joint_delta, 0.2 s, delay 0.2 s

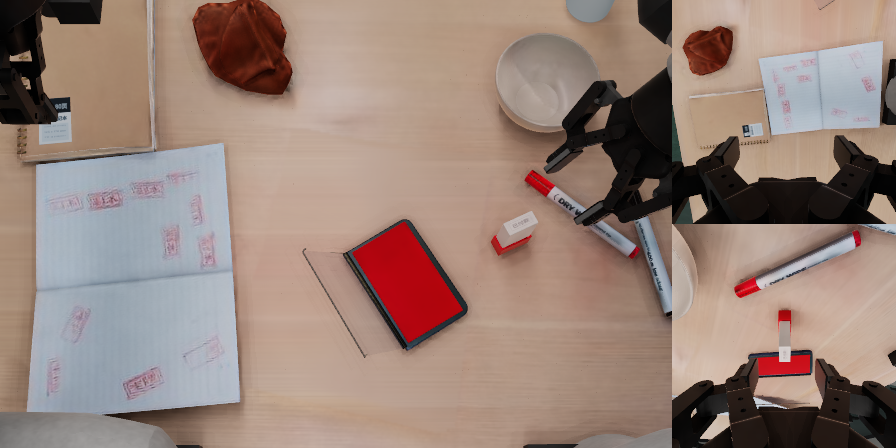R joints 9 -6 -19 -158 33 127 -15, 301 -208 121, -24 52 -82, -91 -42 0, 51. L joints -1 -41 1 -154 0 113 45, 329 253 323, 1 0 -100, -100 1 -1, 85. Camera -13 29 940, 32 0 -95, 0 -100 0

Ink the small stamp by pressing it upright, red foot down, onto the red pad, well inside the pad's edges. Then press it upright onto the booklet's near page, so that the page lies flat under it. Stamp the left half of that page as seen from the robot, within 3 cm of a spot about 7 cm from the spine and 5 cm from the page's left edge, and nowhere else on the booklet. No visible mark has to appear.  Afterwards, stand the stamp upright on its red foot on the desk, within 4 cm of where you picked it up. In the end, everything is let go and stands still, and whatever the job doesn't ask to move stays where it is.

done
